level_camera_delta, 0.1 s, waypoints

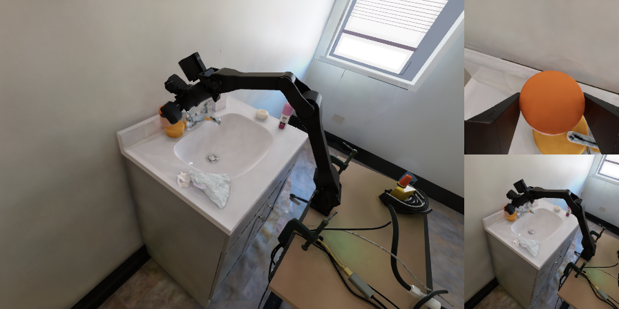R -162 417 658, -72 66 21, 27 0 96, 53. Camera 519, 10 66 74, 99 -15 0

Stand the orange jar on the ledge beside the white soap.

R501478500500500500494
